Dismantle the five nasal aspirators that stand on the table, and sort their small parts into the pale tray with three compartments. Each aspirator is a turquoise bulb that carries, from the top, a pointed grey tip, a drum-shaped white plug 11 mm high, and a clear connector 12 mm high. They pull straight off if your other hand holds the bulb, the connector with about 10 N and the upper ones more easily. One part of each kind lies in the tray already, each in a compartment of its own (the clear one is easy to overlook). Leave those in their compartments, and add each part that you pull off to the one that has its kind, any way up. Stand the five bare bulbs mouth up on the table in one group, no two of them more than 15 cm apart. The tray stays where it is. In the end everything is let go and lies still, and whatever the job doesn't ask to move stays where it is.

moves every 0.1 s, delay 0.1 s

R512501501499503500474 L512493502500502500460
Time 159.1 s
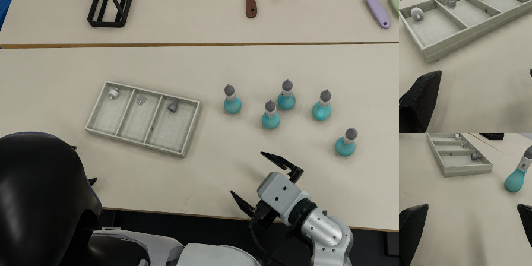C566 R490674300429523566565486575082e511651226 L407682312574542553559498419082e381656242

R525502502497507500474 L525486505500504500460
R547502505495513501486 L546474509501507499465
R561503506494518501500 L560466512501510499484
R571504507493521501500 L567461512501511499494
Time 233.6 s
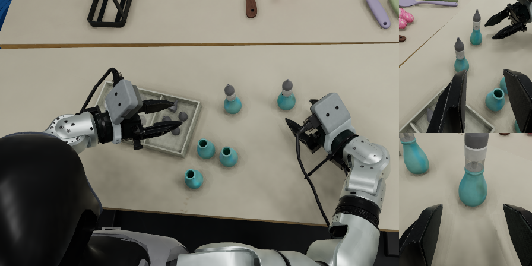C566 R517683333445536576582502558055e521650259 L463654323586540531535498406032e398657286

R502502500 L504494499
L504494499
L503496499
L502497499
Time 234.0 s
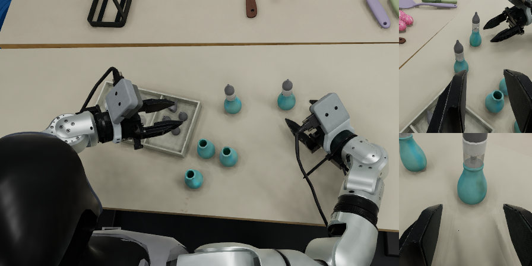C566 R517683333446536576582502558055e521651259 L463653323586540531534498406032e398657287

L502498500
L501498500
hold
hold
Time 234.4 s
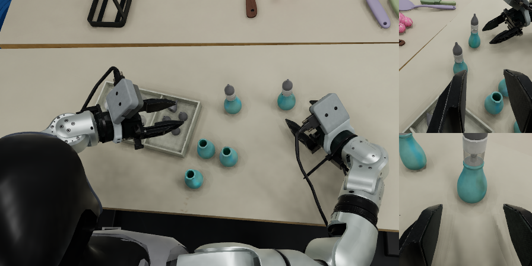C566 R517683333446537576582502558055e521651260 L464653322587539531534499406032e398656287

hold
R494503509
R487506517
R483509521
R483512519
R487511513498500500495
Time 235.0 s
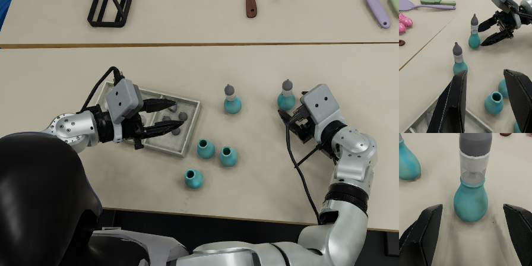C566 R513684339446536576582501558055e519652264 L464653322587539530534499406032e398656287

R490509509499500500495
R495506504499499500460
R496503502499499500460
R498501500500499500463
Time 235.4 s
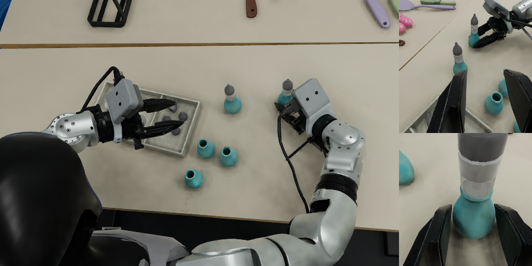C566 R511686343446537576582501558032e517653268 L464653322587539530534499406032e398656287

R497501499500499500469
R497501499500499500471
R497501499500500500471
R495489497500499500472
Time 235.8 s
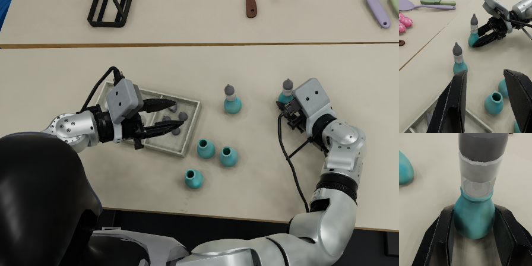C566 R511686343446537576582500557029e517652267 L464653322587539531534499406032e398656287

R492478494499498500490
R476471480500493502490
R463468470502490502490
R449470462502485502490
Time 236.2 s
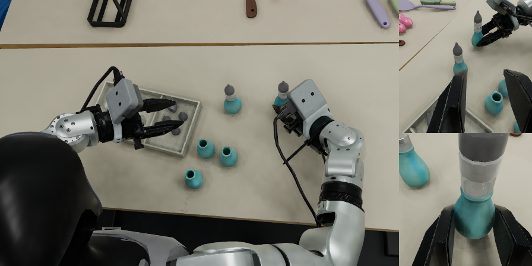C566 R505681335442539571578502563029e520651260 L464653323587539531534499406032e398656287

R444469463503484502490
R439473471503482502490
R436476478502481502490
R440484489501482501490
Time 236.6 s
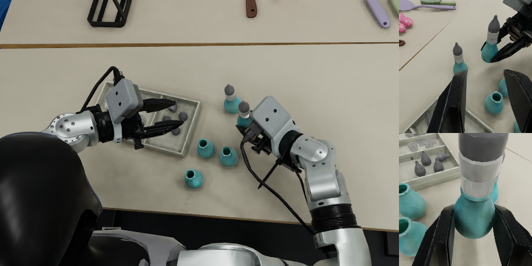C566 R487674326429537560565501576029e522650253 L464653323587539531534499406032e398656287

R446490495500484500490
R461495499499489500490 L506500503
R474499499499492500490 L512501505
R488501499499496500490 L518502507
